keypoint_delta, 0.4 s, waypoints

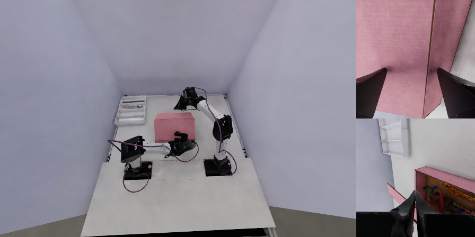R -18 739 581, -71 61 35, 66 75 4, 0. L 8 859 374, 21 57 79, 3 81 -59, 87. Camera 957, 1 84 54, 100 -1 0

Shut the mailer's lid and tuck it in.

R505526482500501494500501493 L498502503503499505503487503
